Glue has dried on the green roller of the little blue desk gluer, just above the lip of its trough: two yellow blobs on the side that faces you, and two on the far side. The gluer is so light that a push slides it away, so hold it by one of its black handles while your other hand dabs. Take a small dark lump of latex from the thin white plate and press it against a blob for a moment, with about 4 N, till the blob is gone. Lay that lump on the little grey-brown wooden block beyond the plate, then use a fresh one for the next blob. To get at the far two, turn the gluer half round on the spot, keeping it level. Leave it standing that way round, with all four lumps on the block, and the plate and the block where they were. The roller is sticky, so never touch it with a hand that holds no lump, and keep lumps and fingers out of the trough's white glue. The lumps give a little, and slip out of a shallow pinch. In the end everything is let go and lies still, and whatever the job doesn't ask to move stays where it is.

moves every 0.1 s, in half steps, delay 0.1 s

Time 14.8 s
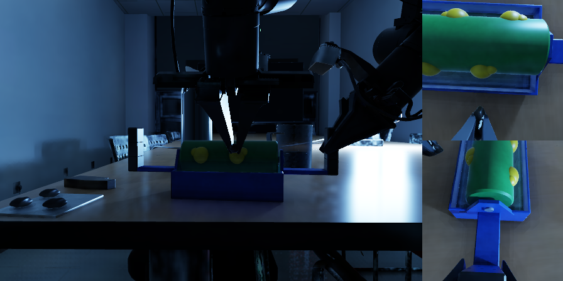C502 R543507366431572509514501599028 L512507354505591541599501484006

hold
hold
L502504512
L503506523
L500508524
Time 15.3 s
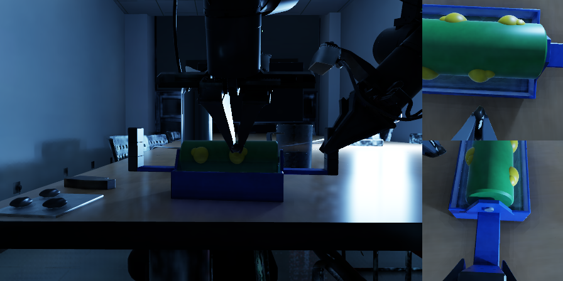C502 R543507366431572509514501599028 L513507356505591541599501485006

L499508520
L502506514
L502506512
L504506513
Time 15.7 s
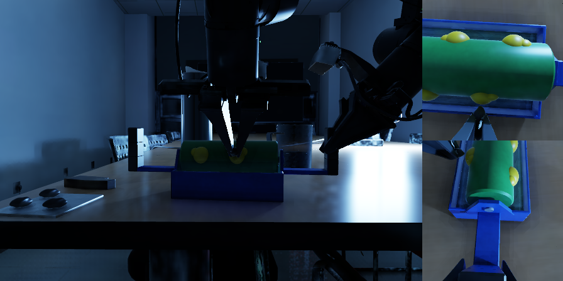C502 R543507366431572509514501599028 L513508360505591542599502485006

L504506513
L502504510
L503504509
L503502505
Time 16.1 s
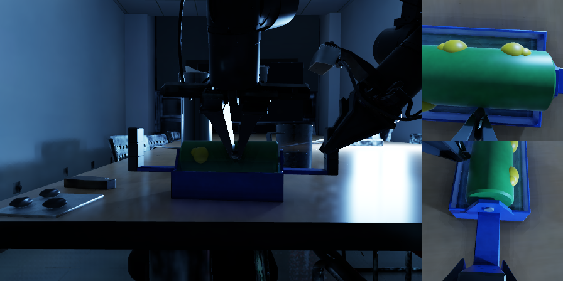C502 R543507366431572509514501599028 L513509362504591541599502485006

L504500503
L504500501
L504500501
hold
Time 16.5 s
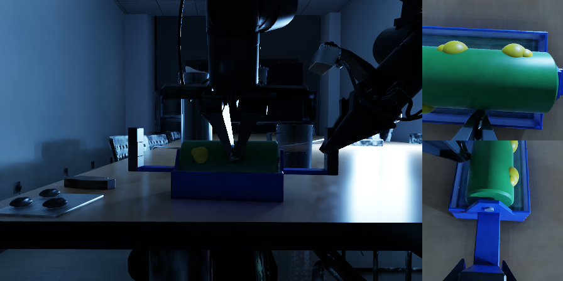C502 R543507366431572509514501599028 L513509362505591541599502485006

hold
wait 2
L485492481
L467486463502502498495
L444484467502506498495
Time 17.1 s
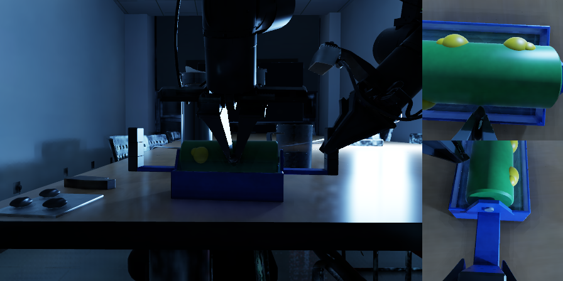C502 R543507366431572509514501599028 L511510360505591541599501484006

L431486485504508499495
L442494497504506501495
L443498503504508501495
L438502507502510500495
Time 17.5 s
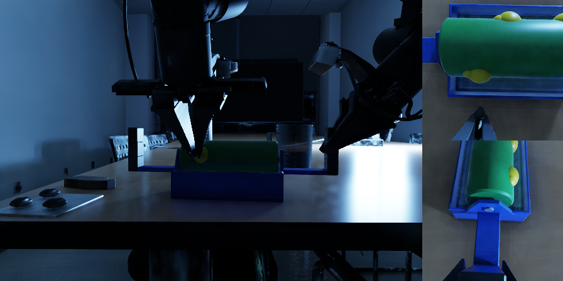C502 R543507366431572509514501599028 L500509357508590542598500481006

L432502510502510500495
L431502516504510501495
L433502518502512500495
L436502519502510500495
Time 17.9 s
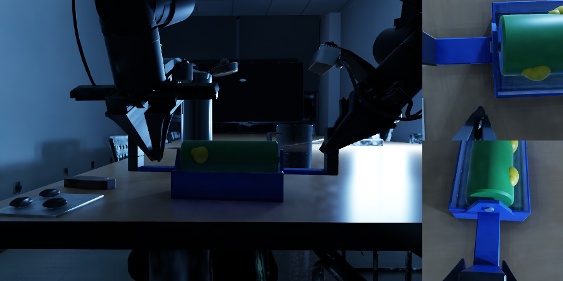C502 R543507366431572509514501599028 L487510359511590543597500475006

L438500525502510500495
L441500531502512500495
L449500527502512500495
L458496538502512500495
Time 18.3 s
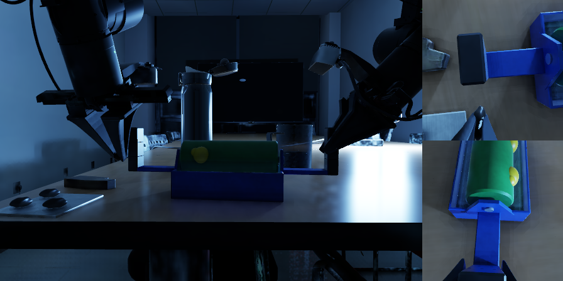C502 R543507366431572509514501599028 L472510366514589544595500470006

L464494549502512500495
L476496541500508500495
L481508533498508502495
L491512533498510500495
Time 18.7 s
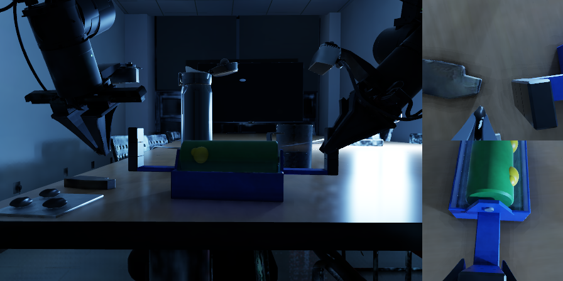C502 R543507366431572509514501599028 L467509374517587546594500466006

L489514533498508500495
L491508519
L497512510
L499518508
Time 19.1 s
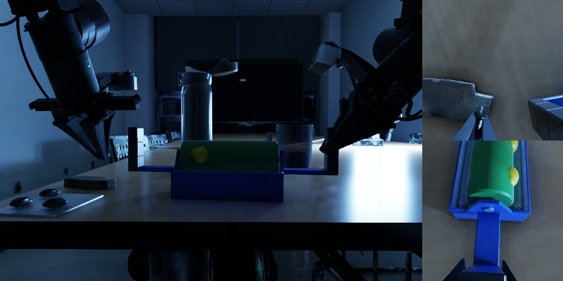C502 R543507366431572509514501599028 L465511380518587545593500463006

L501520508
L499516506
L499512506
L500514502
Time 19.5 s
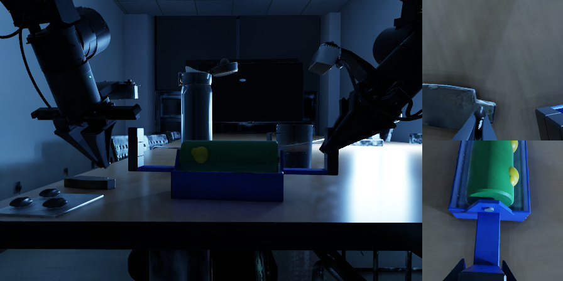C502 R543507366431572509514501599028 L465515382519587545593500462006

L500516500
L503518496
L501514494
L501508494
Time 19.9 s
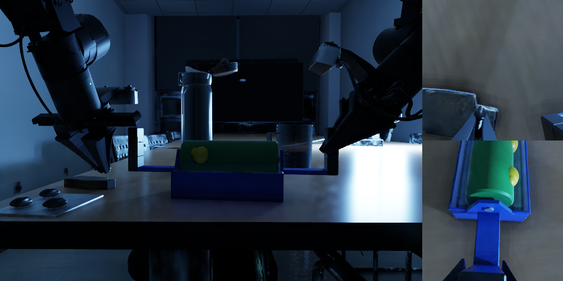C502 R543507366431572509514501599028 L465517382519587545593500462006

L501504496
L501504496
L501504496
L501504496
L501504496
L501502496
hold
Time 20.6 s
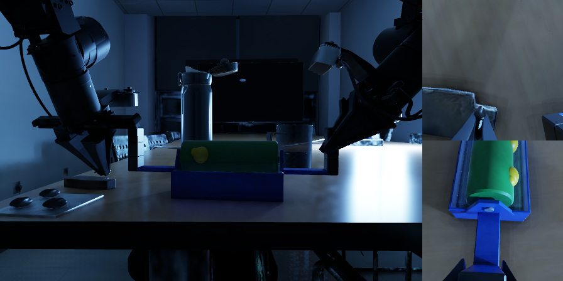C502 R543507366431572509514501599028 L465517382519588544592499462006

hold
hold
hold
L500500500500502500514
L500500500500500500511
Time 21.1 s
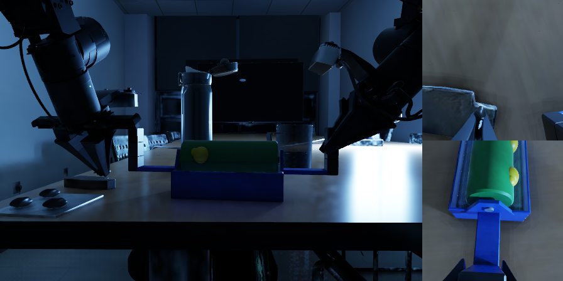C502 R543507366431572509514501599028 L465518382519588544592499462007

L500500500500500500507
hold
hold
hold
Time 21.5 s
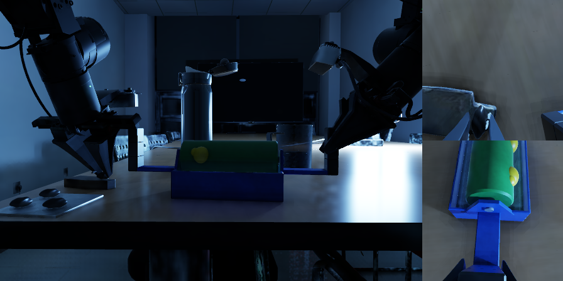C502 R543507366431572509514501599028 L465518382519588544592499462016

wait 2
L498478484500502502500
L497456469498504502500
L494458445495508503500
L495476428491514505500
L497496441491512505500
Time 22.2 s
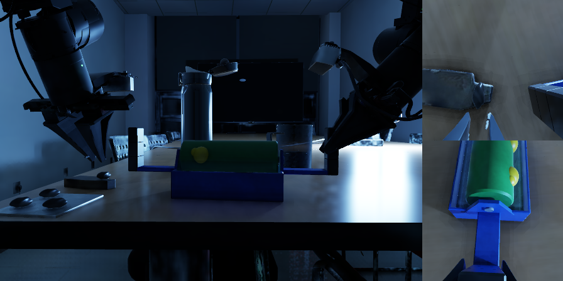C502 R543507366431572509514501599028 L464511375519589542591500459016

L497504441491514505500
L496508433491516505500
L496508422489518506500
L497510427491516505500
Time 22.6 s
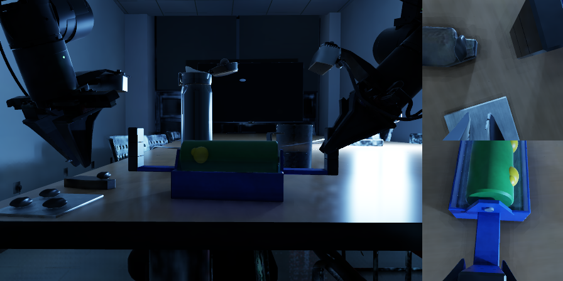C502 R543507366431572509514501599028 L462512363519592534587500451016

L498510435491514505500
L498508445493512503500
L499506455493510503500
L500506464496508501500
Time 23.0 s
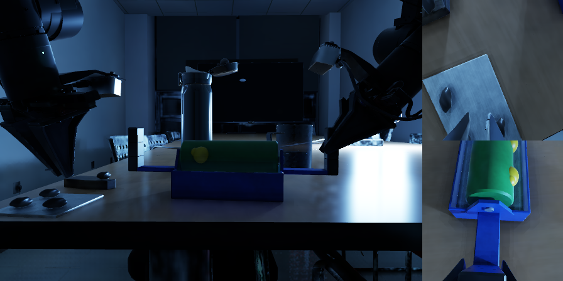C502 R543507366431572509514501599028 L462514351519594528583500445016

L500504476496506501500
L501504482496506501500
L501506482498506502500
L501508480
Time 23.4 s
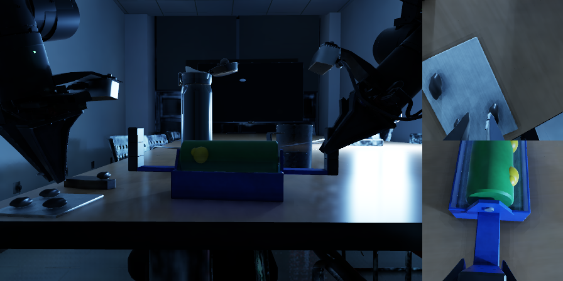C502 R543507366431572509514501599028 L461515347518595525581500442016

L501506482498504500500
L500504486498504500500
L500506484498506500500
L500506486
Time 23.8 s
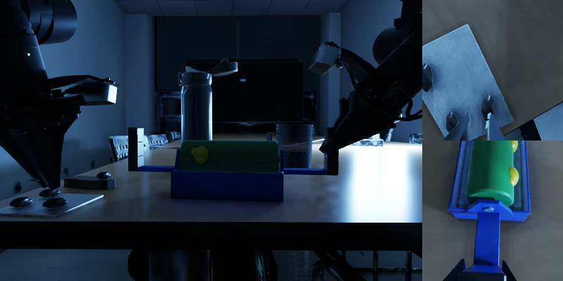C502 R543507366431572509514501599028 L461516344518596523580499440016

L501502492
L503498496
L503500496
L503500496
L503500496
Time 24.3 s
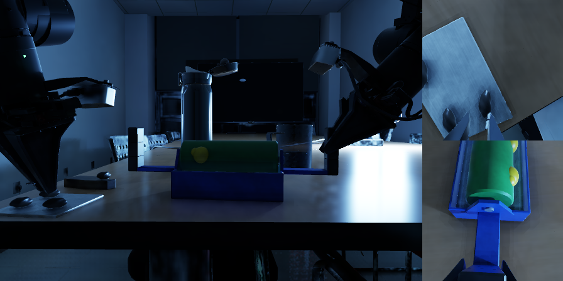C502 R543507366431572509514501599028 L461517343518596522579499439016

hold
hold
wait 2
L504506503500498500509
L505512505500498500509
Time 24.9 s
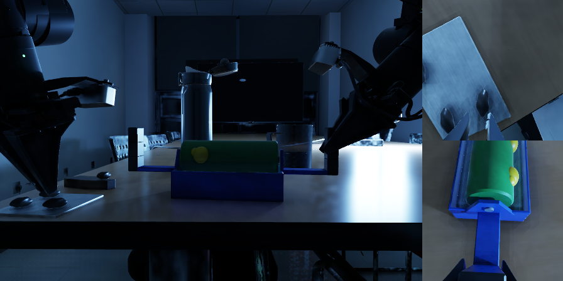C502 R543507366431572509514501599028 L461517343519596523579499439020

L505516507500496500505
L503520507
L503518507
L501518506500494502500
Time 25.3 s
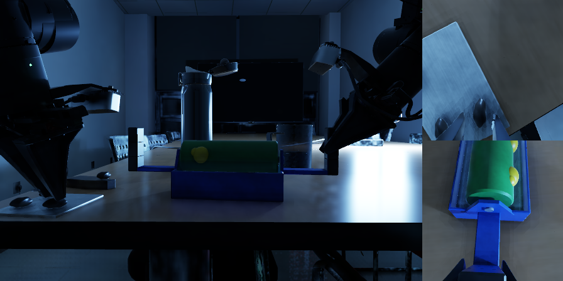C502 R543507366431572509514501599028 L463519344519595523579499439024

L501514504
L497510504
L496506501
L496504501
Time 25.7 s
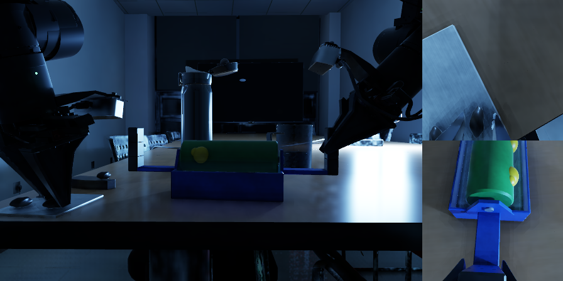C502 R543507366431572509514501599028 L463520345519595523580499440024

L496504501
L496504501
L496502501
hold
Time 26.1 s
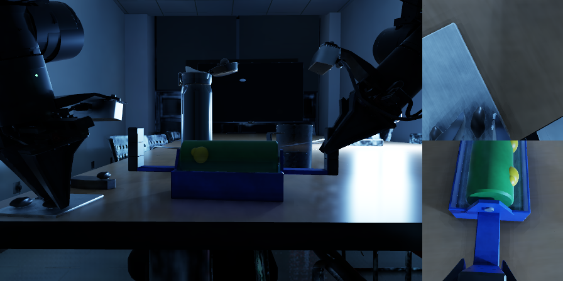C502 R543507366431572509514501599028 L463521345518596523581499441024

hold
hold
L500500500498500500476
L500500500500500500476
L500500498500500500489
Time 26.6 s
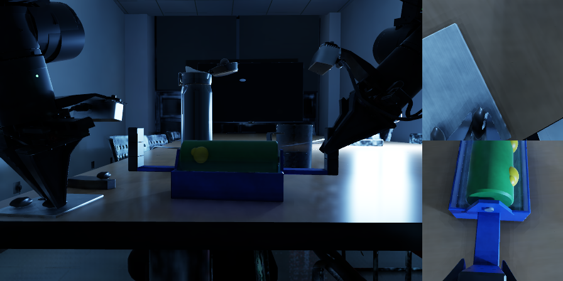C502 R543507366431572509514501599028 L463521345518596523581499441009

L500500498500500500495
L500500498500500500495
L500500498500500500495
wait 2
L509472505500494500495
L521444509502490498495
L542444519504482499495
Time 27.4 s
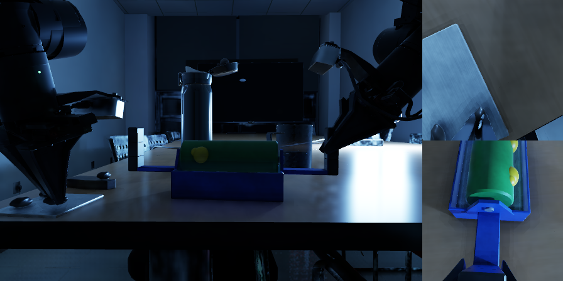C502 R543507366431572509514501599028 L465516346517595524582499443006

L557464523504474499495
L542486517500478498495
L542494517500476498495
L555492523502474498495
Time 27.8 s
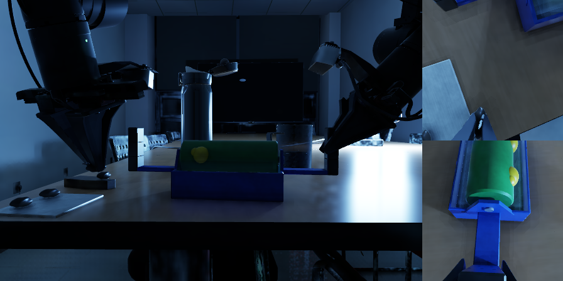C502 R543507366431572509514501599028 L474511350515595529589500455006

L569492525504472499495
L565488524504470499495
L557486521504470501495
L550486516504474499495
